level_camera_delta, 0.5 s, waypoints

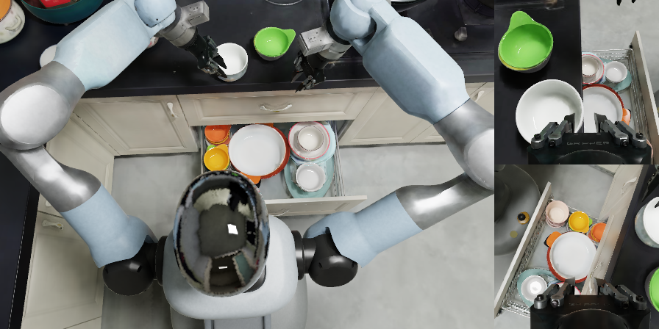R 134 775 479, -25 97 6, -39 -16 91, 28. L -62 811 549, 46 89 4, 4 2 -100, 29. Camera 1645, 0 95 31, 100 0 0

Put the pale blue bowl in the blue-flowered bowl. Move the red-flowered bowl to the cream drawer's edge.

R348506570482539516501 L312479578504458501501
